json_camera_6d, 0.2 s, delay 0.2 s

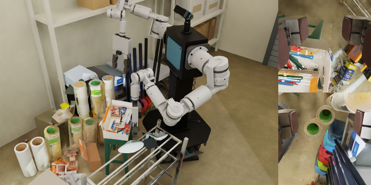R -153 -191 2119, -9 84 53, -79 -39 48, 101. L -26 278 1816, 0 82 58, -2 58 -82, 68. Camera 1756, 0 -83 -56
{"right": {"position": [-0.153, -0.191, 2.119], "rotation": [-0.609, 0.376, -0.698, -0.787, -0.392, 0.476], "gripper": 0.101}, "left": {"position": [-0.026, 0.278, 1.816], "rotation": [1.000, 0.011, -0.015, -0.019, 0.577, -0.816], "gripper": 0.068}}

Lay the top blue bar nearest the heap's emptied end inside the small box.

{"right": {"position": [-0.153, -0.191, 2.119], "rotation": [-0.608, 0.377, -0.699, -0.788, -0.392, 0.475], "gripper": 0.101}, "left": {"position": [-0.027, 0.280, 1.813], "rotation": [0.998, 0.038, -0.050, -0.063, 0.569, -0.820], "gripper": 0.072}}
